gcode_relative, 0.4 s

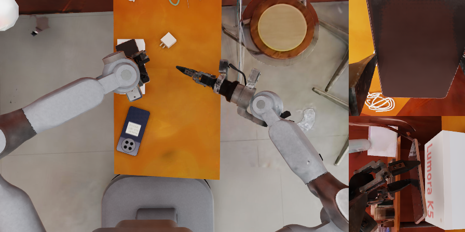R 556 -115 163, 45 87 -22, 12 -31 -94, 88. L 599 56 112, 35 3 -94, -35 93 -10, 73. Camera 338 -90 1254, 6 0 -100, -1 -100 0

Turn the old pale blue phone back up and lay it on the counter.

T1 G91 G1 X1.6 Y12.7 Z-0.1 A2.1 B2.4 C-2.2 S88.2
T2 G91 G1 X-8.8 Y-21.0 Z18.4 A-15.5 B-4.0 C1.8 S32.6
